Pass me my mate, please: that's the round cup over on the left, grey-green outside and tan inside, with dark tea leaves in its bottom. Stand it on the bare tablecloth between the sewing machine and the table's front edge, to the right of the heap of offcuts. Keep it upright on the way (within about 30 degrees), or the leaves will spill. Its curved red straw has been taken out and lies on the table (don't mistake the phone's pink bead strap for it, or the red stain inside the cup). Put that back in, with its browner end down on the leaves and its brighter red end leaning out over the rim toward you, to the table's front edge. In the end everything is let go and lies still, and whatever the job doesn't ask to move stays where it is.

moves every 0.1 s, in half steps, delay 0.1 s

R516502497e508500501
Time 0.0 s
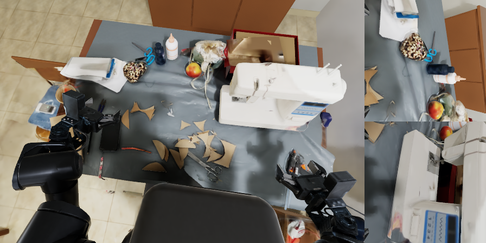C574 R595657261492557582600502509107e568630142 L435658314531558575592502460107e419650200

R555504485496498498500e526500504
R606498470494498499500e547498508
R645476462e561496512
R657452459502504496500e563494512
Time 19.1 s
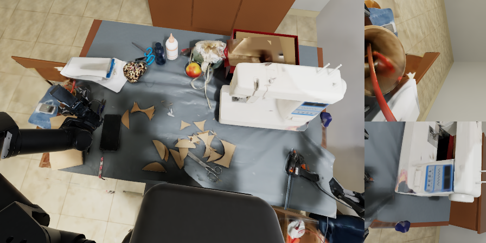C574 R630647251492557582600501509107e582629145 L376686334430542557563500578105e388602259

L492506505
L493506507
L493506507
L493506507
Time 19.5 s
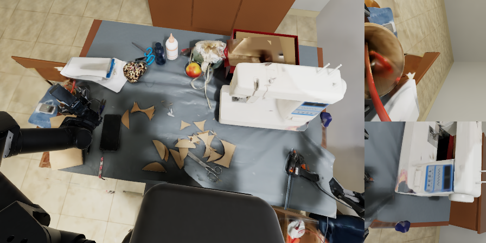C574 R630647251492557582600501509107e582629145 L375687335430542557563500578105e388603259

L494504505
L498502502500500500471
L498502500500500500471
L500502500500500500477
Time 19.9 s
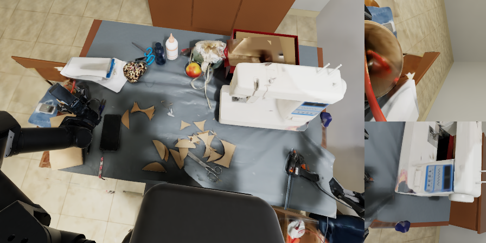C574 R630647251492557582600501509107e582629145 L374687336430542557563500578093e388603259

L500500500500500500492
L500500500500500500492
L500500500500500500491
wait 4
L508482497
L516462495
L524436494
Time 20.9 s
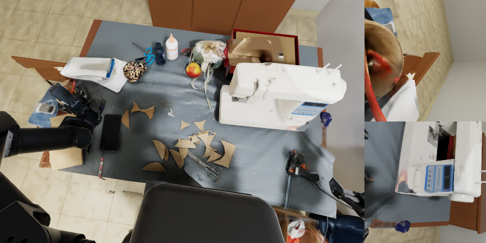C574 R630647251492557582600501509107e582629145 L375685335429542557563500578086e387602259

L529420493
L520446498
L508478503
hold
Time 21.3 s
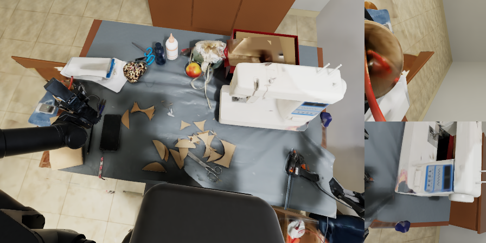C574 R630647251492557582600501509107e582629145 L379675334429542557563500578086e384597255

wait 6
L522498494500508500490
L543498488500518500490
L561502482498522500490
L568502480498524500490
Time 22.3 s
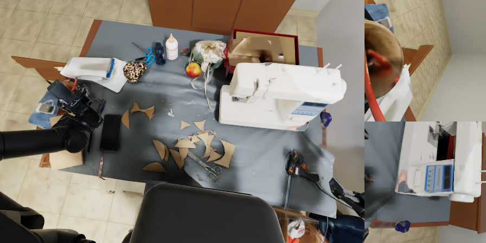C574 R630647251492557582600501509107e582629145 L385674332434542563569500572086e383596254

L553502485500518500490
L551504483500518498490
L563502482500524498490
L552504481498520500490
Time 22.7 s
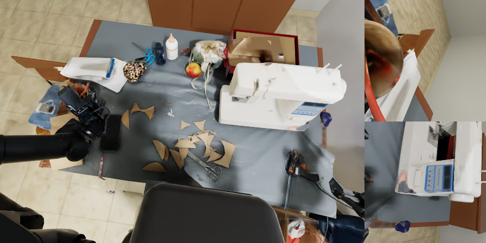C574 R630647251492557582600501509107e582629145 L398673330445541572579499561086e382596253

L550506481498518500490
L562504480498522500490e495510486
L553506483498518500490e495510486
L548504481498518498490
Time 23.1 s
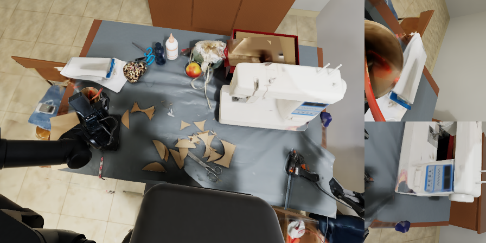C574 R630647251492557582600501509107e582629145 L410674326457542580588500547086e382597252

L562502480500524498490
L553502483500518498490
L553506483498518500490
L567504482498524500490
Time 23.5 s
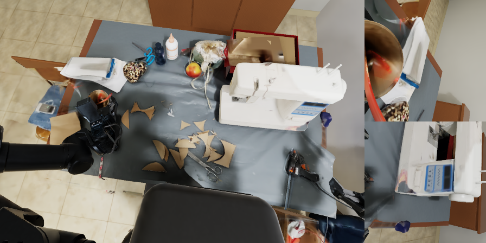C574 R630647251492557582600501509107e582629145 L420673323467542585593500536086e382598251

L555504483498520500490
L555502483498520500490
L566502480500524500490e502512496
L557502485500518498490e501514494
